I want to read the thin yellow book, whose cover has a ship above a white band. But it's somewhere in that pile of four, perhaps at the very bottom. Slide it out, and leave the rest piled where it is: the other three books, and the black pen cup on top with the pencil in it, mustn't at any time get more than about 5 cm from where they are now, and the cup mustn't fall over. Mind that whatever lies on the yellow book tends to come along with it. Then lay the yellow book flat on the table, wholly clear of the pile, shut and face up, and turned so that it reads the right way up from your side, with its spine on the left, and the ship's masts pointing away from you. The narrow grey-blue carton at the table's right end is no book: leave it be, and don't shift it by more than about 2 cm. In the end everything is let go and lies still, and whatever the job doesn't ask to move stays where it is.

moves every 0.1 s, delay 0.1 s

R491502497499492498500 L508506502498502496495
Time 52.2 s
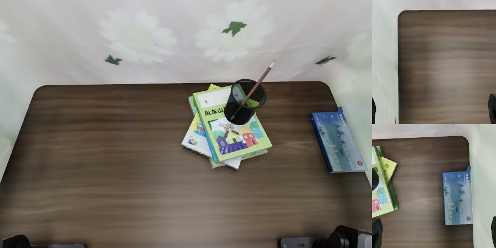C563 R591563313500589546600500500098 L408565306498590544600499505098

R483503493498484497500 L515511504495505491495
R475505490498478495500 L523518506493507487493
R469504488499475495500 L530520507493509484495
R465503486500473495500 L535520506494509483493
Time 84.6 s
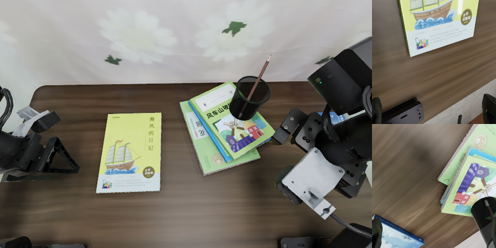C563 R553595284490598515424483563099 L437607280551585488586449502088

hold
hold
hold
hold
hold
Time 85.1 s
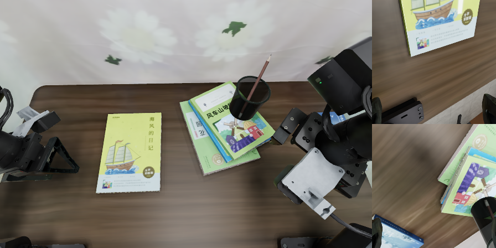C563 R553595284490598515424483563099 L437608280551585487586449503088

hold
hold
hold
hold
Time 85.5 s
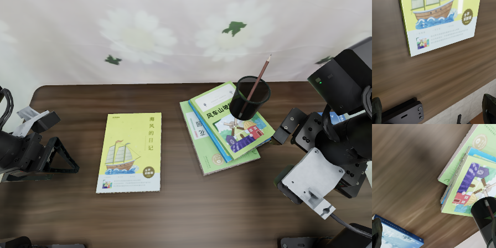C563 R553595284490598515424483563099 L437608280551585487586449503088

hold
hold
hold
hold
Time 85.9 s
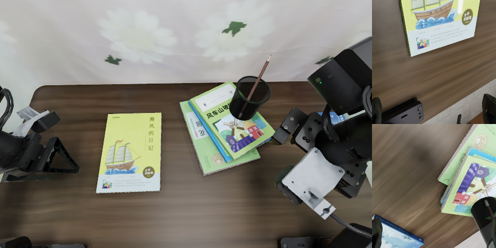C563 R553595284490598515424483563099 L437608280551585487586449503088

hold
hold
hold
hold
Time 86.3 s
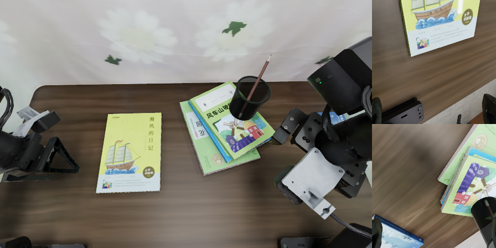C563 R553595284490598515424483563099 L437608280551585487586449503088

done
